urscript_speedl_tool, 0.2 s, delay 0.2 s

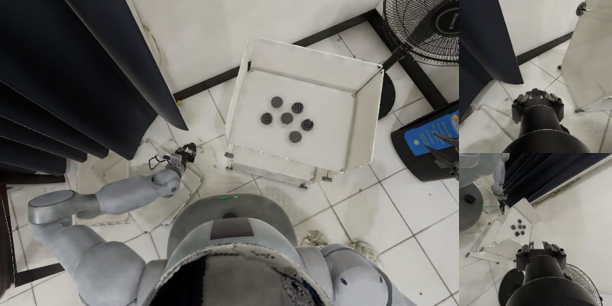R 431 467 139, -54 45 72, 6 -82 56, 30. L -185 1094 308, 17 71 68, 97 1 -26, 36. Camera 1243, 0 97 24, 100 0 0

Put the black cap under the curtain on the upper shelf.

speedl(in_tool([0.000, 0.000, 0.000, 0.00, 0.00, 0.00]), a=5) # right
rq_move(177) # right
speedl(in_tool([0.081, 0.158, -0.222, -0.35, -0.46, 0.42]), a=5) # left
rq_move(188) # left
